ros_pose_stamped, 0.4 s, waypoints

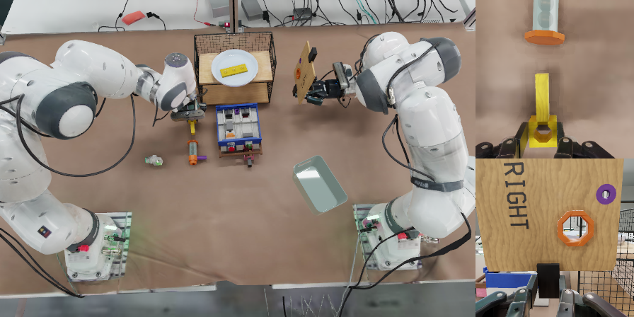R 500 -237 137, -3 100 0, 100 3 0, 27. L 458 193 36, 0 1 -100, -9 100 1, 32. Camera -185 17 1055, 40 -1 -91, -4 -100 -1
right_pose: {position: {x: 0.4995, y: -0.2371, z: 0.1373}, orientation: {x: -0.492, y: -0.506, z: -0.494, w: 0.508}}
right_gripper: {position: 0.0267}
left_pose: {position: {x: 0.4581, y: 0.1933, z: 0.0361}, orientation: {x: -0.044, y: 0.999, z: 0.006, w: 0.003}}
left_gripper: {position: 0.0317}

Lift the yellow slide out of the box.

right_pose: {position: {x: 0.4996, y: -0.2371, z: 0.1372}, orientation: {x: -0.492, y: -0.506, z: -0.494, w: 0.508}}
right_gripper: {position: 0.0000}
left_pose: {position: {x: 0.4529, y: 0.1891, z: 0.0230}, orientation: {x: -0.031, y: 1.000, z: -0.002, w: -0.003}}
left_gripper: {position: 0.0000}
